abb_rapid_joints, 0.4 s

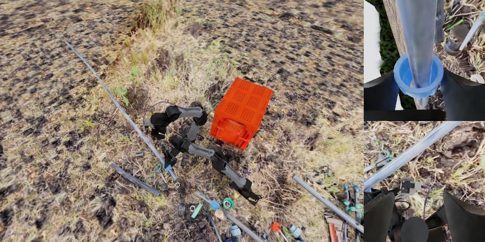R joints -23 75 99 -80 10 14, 230 -390 304, 44 -38 -81, -64 -77 2, 68. L joints -74 148 133 -33 -63 47, 310 -229 135, 94 -5 -34, -34 5 -94, 52. Camera 557 176 1324, -42 -42 -81, -71 70 0
T_ROB_R: MoveAbsJ [-22.5,75.2,98.7,-79.7,10.4,13.6], vmax, fine, tool0;
T_ROB_R: g_MoveTo 68.0;
T_ROB_L: MoveAbsJ [-74.3,147.8,132.9,-33.0,-62.7,47.1], vmax, fine, tool0;
T_ROB_L: g_MoveTo 52.1;

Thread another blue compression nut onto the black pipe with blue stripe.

T_ROB_R: g_MoveTo 68.4;
T_ROB_L: MoveAbsJ [-74.8,152.6,141.3,-37.4,-63.2,45.9], vmax, fine, tool0;
T_ROB_L: g_MoveTo 11.1;
